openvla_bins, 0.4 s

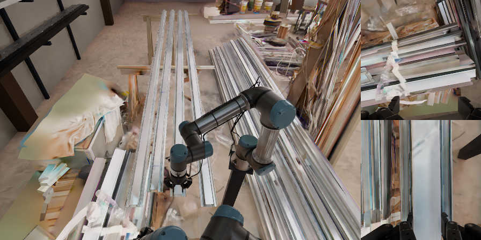R -12 362 1065, -1 74 67, 100 2 0, 42. L -158 428 637, -46 55 70, -30 64 -71, 88. Camera 1920, 1 -75 -67

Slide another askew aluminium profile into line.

129 132 124 128 128 128 4 128 128 128 128 128 128 255
